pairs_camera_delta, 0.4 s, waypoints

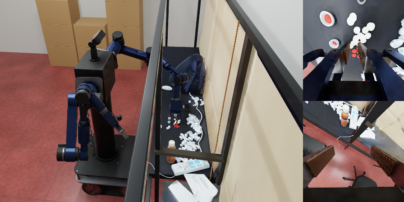R -143 181 1423, 55 72 43, 38 24 -89, 75. L 175 153 1977, -2 92 40, 100 5 -8, 18. Camera 1264, 0 -83 -56

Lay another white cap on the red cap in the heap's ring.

R: position x=-1 y=+0 z=+0 rotation rx=+0.0 ry=-0.1 rz=+0.1 | L: position x=-1 y=+2 z=+0 rotation rx=+0.1 ry=+0.2 rz=+0.0 grip=-8
